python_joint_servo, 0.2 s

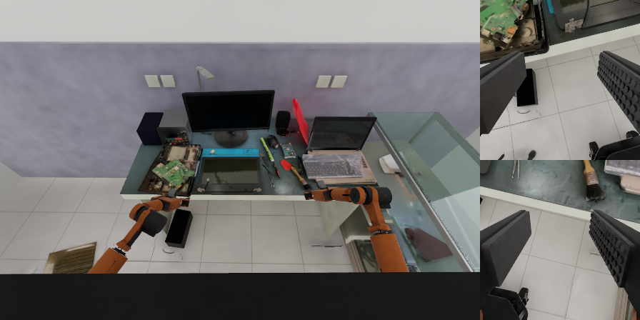R joints 112 -79 -93 -79 16 68 -13, 539 -321 192, 53 8 -85, 21 -98 4, 49. L joints -85 -90 116 -96 12 55 -13, 534 271 162, 59 -13 -79, -26 -97 -3, 59. Torso joints 240. Base. Camera 58 2 1009, 64 0 -77, 0 -100 0
right.servo_j([1.952, -1.375, -1.626, -1.372, 0.281, 1.189, -0.219])
right.gripper.move(0.049)
left.servo_j([-1.479, -1.579, 2.027, -1.673, 0.216, 0.961, -0.233])
left.gripper.move(0.059)
torso.move(0.240)
base.move(0.000, 0.000, 0.000)

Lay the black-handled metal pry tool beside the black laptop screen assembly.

right.servo_j([1.953, -1.380, -1.636, -1.364, 0.280, 1.213, -0.225])
right.gripper.move(0.050)
left.servo_j([-1.490, -1.585, 2.047, -1.658, 0.214, 0.977, -0.222])
left.gripper.move(0.058)
base.move(0.000, 0.000, -0.001)
